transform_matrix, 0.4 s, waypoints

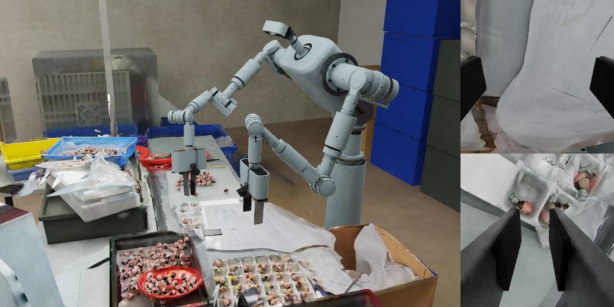R 579 36 73, 8 22 -97, 93 34 15, 23. L 456 407 134, 1 -1 -100, 1 -100 1, 88. Camera 999 1680 857, -32 -88 -34, -94 34 0
right matrix: -0.360 0.929 0.080 0.579 0.916 0.336 0.218 0.036 0.176 0.151 -0.973 0.073; gripper: 0.023
left matrix: 1.000 0.010 0.011 0.456 0.010 -1.000 -0.011 0.407 0.011 0.011 -1.000 0.134; gripper: 0.088

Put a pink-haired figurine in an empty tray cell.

right matrix: -0.357 0.932 0.068 0.574 0.917 0.335 0.217 0.019 0.179 0.140 -0.974 0.096
left matrix: 1.000 0.011 0.012 0.456 0.011 -1.000 -0.011 0.407 0.012 0.011 -1.000 0.134
